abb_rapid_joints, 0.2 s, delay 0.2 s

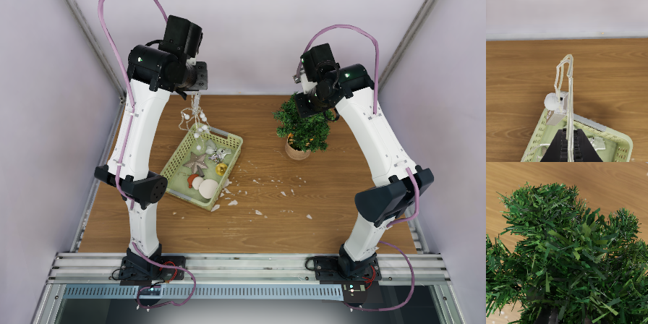R joints 23 105 122 -76 13 0, 410 -174 288, 54 -2 -84, 27 -94 19, 11. L joints -25 118 157 -86 -17 -17, 437 158 371, 71 0 -70, -1 -100 0, 3. Camera -112 19 849, 51 0 -86, 0 -100 0
T_ROB_R: MoveAbsJ [22.5,105.1,121.8,-76.2,12.6,-0.2], vmax, fine, tool0;
T_ROB_R: g_MoveTo 10.5;
T_ROB_L: MoveAbsJ [-25.1,118.1,156.8,-85.8,-17.5,-17.3], vmax, fine, tool0;
T_ROB_L: g_MoveTo 2.6;

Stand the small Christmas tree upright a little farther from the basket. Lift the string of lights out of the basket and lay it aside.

T_ROB_R: MoveAbsJ [22.5,105.2,121.7,-76.4,12.2,-0.4], vmax, fine, tool0;
T_ROB_R: g_MoveTo 0.0;
T_ROB_L: g_MoveTo 0.0;
